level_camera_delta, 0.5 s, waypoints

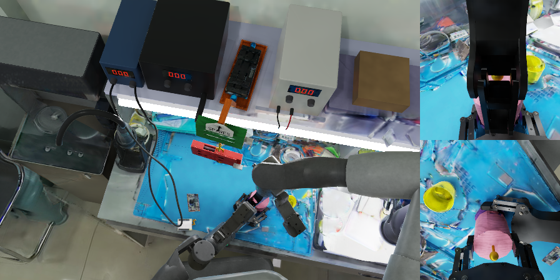R 147 1038 223, 0 100 -1, -80 -1 -60, 55. L 147 1096 224, 68 38 63, 68 0 -74, 57. Camera 1163, 0 93 37, 100 0 0

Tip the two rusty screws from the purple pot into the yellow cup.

R532416532511513495490 L500490500500500500490
